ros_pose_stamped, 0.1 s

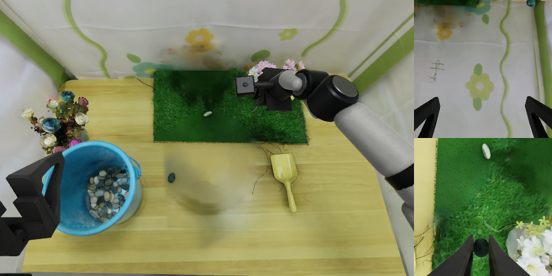R 526 -88 140, 14 35 -92, 98 7 17, 15. L 282 253 464, 80 -1 -60, 0 100 -2, 89. Camera 219 35 731, 33 2 -95, 1 -100 -2
right_pose: {position: {x: 0.5260, y: -0.0879, z: 0.1405}, orientation: {x: -0.658, y: -0.728, z: -0.181, w: 0.069}}
right_gripper: {position: 0.0153}
left_pose: {position: {x: 0.2818, y: 0.2526, z: 0.4642}, orientation: {x: -0.007, y: 0.894, z: -0.009, w: 0.449}}
left_gripper: {position: 0.0890}

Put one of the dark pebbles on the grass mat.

right_pose: {position: {x: 0.5274, y: -0.0763, z: 0.1328}, orientation: {x: -0.660, y: -0.726, z: -0.184, w: 0.064}}
right_gripper: {position: 0.0089}
